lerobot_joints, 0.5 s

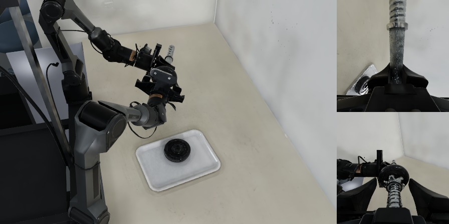R joints 44 104 -54 -40 -42 46, 299 108 223, 35 91 -22, 87 -40 -30, 84. L joints -12 81 -20 16 -40 -111, 347 190 192, 88 -36 -32, 37 7 93, 22. Camera 98 -745 994, 17 66 -73, 97 -25 0
{"right_j1.pos": 44.5, "right_j2.pos": 103.5, "right_j3.pos": -54.2, "right_j4.pos": -39.9, "right_j5.pos": -41.7, "right_j6.pos": 45.7, "right_grip.pos": 84, "left_j1.pos": -11.6, "left_j2.pos": 81.1, "left_j3.pos": -19.9, "left_j4.pos": 16.2, "left_j5.pos": -39.8, "left_j6.pos": -111.4, "left_grip.pos": 22}

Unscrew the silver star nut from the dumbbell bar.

{"right_j1.pos": 43.9, "right_j2.pos": 104.0, "right_j3.pos": -54.1, "right_j4.pos": -41.0, "right_j5.pos": -42.2, "right_j6.pos": 113.8, "right_grip.pos": 59, "left_j1.pos": -11.6, "left_j2.pos": 81.1, "left_j3.pos": -19.9, "left_j4.pos": 16.2, "left_j5.pos": -39.8, "left_j6.pos": -111.5, "left_grip.pos": 0}
